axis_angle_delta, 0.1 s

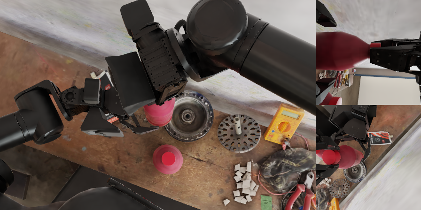R 307 96 341, 0 0 -100, 77 -64 0, 30. L 310 81 245, 45 -89 0, -89 -45 0, 105. Camera 166 21 982, 18 10 -98, 48 -88 0

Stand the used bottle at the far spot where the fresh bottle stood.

right rotation: -0.61 -0.78 0.14 0.1; gripper: 0.0
left position: 0.0 0.0 0.0; gripper: 10.1
